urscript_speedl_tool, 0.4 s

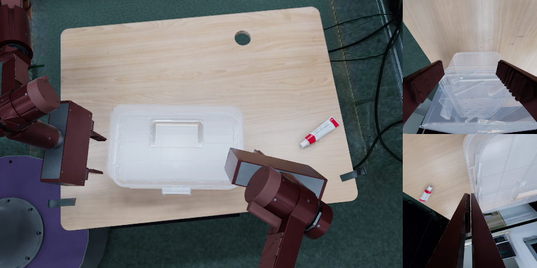R 119 730 140, -9 89 45, -96 -19 18, 0. L -244 809 158, 24 97 0, 3 -1 100, 73. Camera 946, 0 97 25, 100 0 0

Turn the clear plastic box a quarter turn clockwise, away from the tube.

speedl(in_tool([0.014, -0.030, -0.010, 0.01, -0.05, -0.36]), a=5) # right
rq_move(255) # right
speedl(in_tool([0.000, 0.000, 0.000, 0.00, 0.00, 0.00]), a=5) # left
rq_move(57) # left
